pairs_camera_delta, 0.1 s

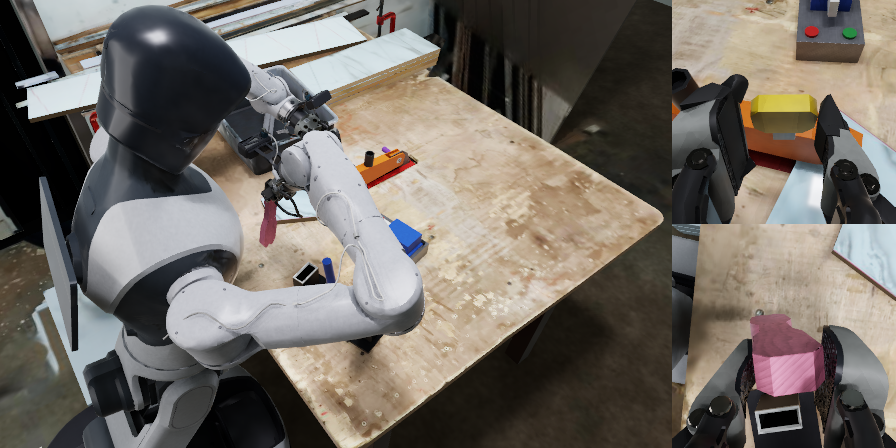R -144 -69 1155, -43 22 88, 72 -50 48, 35. L -11 -211 1394, 74 65 -19, -63 57 -53, 36. Camera 1037, 0 -69 -73

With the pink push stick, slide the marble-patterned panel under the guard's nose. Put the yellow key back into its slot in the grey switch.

R: position x=+38 y=+29 z=-40 rotation rx=-1.5 ry=-1.7 rz=-2.3 grip=-35 | L: position x=+0 y=+0 z=+0 grip=-36
